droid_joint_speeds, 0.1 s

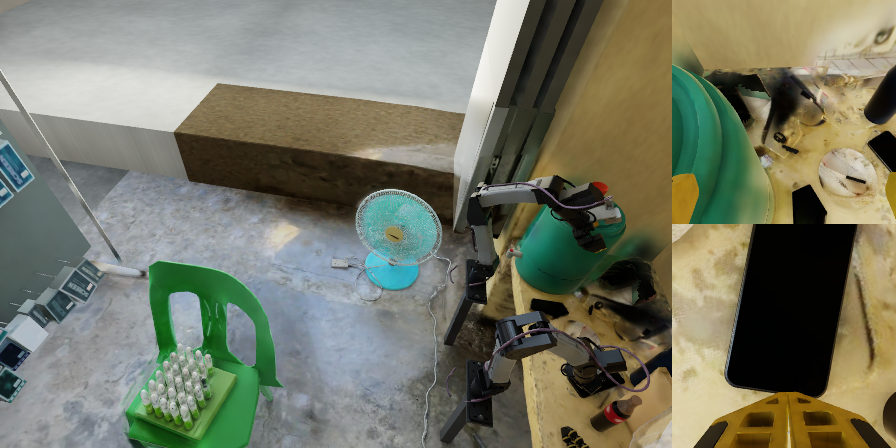R joints 12 83 46 -27 -6 -31, 314 -149 61, 40 19 -90, 66 -73 15, 0. L joints -21 67 101 -70 -18 -12, 272 178 404, 83 1 -56, 0 -100 -2, 94. Camera -363 -806 1328, -15 67 -73, 98 22 0

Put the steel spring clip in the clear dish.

[0.00, 0.04, 0.04, -0.04, 0.00, -0.02, 1.00, 0.00, 0.00, 0.00, 0.00, 0.00, 0.00, 0.00]
